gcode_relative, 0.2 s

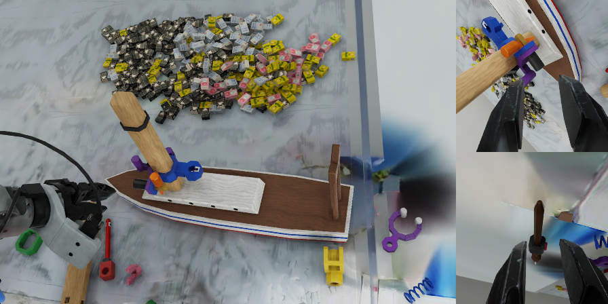R 195 -385 56, 49 -8 -87, -15 97 -17, 25. L 282 149 166, 53 -32 -79, -48 65 -59, 25. Camera 0 -198 717, 53 25 -81, 14 -97 -21

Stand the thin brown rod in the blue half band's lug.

T1 G91 G1 X0.1 Y-0.1 Z0.2 A0.0 B0.0 C0.0 S24.9
T2 G91 G1 X0.0 Y0.0 Z0.0 A0.0 B0.0 C0.0 S26.1
